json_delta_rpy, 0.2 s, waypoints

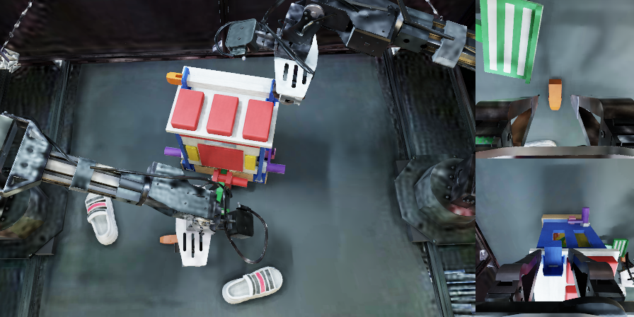R 148 -110 259, 4 11 -99, -98 21 -1, 35. L -67 104 48, -1 28 -96, -100 -2 0, 35. Camera -231 -17 837, 39 0 -92, -3 -100 -1

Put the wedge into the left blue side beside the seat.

{"right": {"position": {"x": -25.6, "y": -27.5, "z": 17.3}, "rotation": {"roll": 2.5, "pitch": -1.0, "yaw": 2.5}, "grip": 0.59}, "left": {"position": {"x": 6.7, "y": 11.7, "z": -29.5}, "rotation": {"roll": 1.1, "pitch": -1.1, "yaw": 0.9}, "grip": 0.55}}
